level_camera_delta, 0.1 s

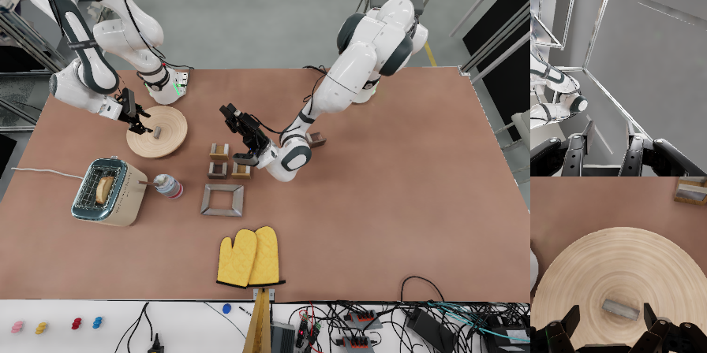R -559 841 586, 42 89 17, 27 5 -96, 82. L -123 524 419, -58 -74 34, 64 -67 -38, 44. Camera 931, -1 94 35, 100 1 0

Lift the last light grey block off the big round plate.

R498502499500504500499 L501501499500500500501
